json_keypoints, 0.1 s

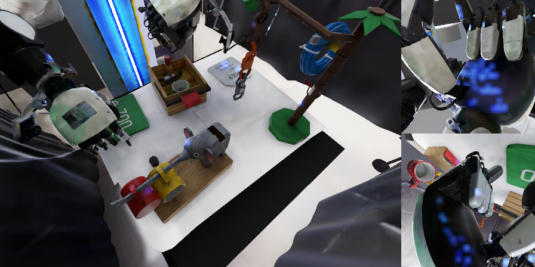R 355 -188 26, -13 48 -87, -98 4 17, 42, tips 13 105 79, 15 37 83, 15 73 13, 34 72 4, 50 73 -9. L 269 32 129, -74 2 -67, -7 -100 5, 34, tips 35 -105 68, 35 -44 70, 19 -73 9, 32 -72 -5, 47 -70 -19. Camera 668 -182 402, -41 33 -85, 60 80 2
{"right": {"points": [370.6, -246.0, 130.1, 385.0, -189.2, 20.9, 324.1, -186.7, 31.7], "thumb": [13.1, 105.1, 78.7], "index": [15.4, 37.2, 83.1], "middle": [14.9, 73.2, 12.6], "ring": [34.2, 71.8, 3.7], "little": [50.2, 73.3, -8.9]}, "left": {"points": [358.2, 29.6, 210.1, 267.4, 5.6, 130.7, 271.4, 59.0, 128.1], "thumb": [35.3, -104.7, 67.7], "index": [34.5, -43.9, 70.0], "middle": [18.7, -72.6, 9.3], "ring": [31.6, -71.6, -4.7], "little": [46.7, -70.3, -18.6]}}

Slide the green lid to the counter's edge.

{"right": {"points": [369.0, -244.1, 124.1, 385.6, -188.1, 13.9, 318.4, -186.1, 25.9], "thumb": [13.1, 104.7, 78.6], "index": [15.4, 37.7, 83.0], "little": [50.2, 73.3, -9.0]}, "left": {"points": [358.2, 29.6, 210.0, 267.4, 7.3, 130.6, 271.2, 57.5, 128.1], "thumb": [35.3, -105.2, 67.8], "index": [34.5, -43.5, 70.2]}}
